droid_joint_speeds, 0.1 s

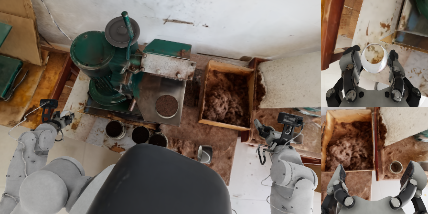R joints -96 -33 112 -126 -31 13 60, 452 -374 256, 79 10 -60, 13 -99 0, 120. L joints 148 -70 -135 -128 38 3 -44, 170 527 86, 52 23 -82, 40 -91 0, 56. Camera 184 12 988, 22 9 -97, 36 -93 0

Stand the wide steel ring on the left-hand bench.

[-0.09, -0.06, 0.15, 0.12, 0.03, -0.21, -0.03, 0.00, -0.04, 0.05, -0.13, 0.00, -0.12, 0.09, -0.13, 0.66]
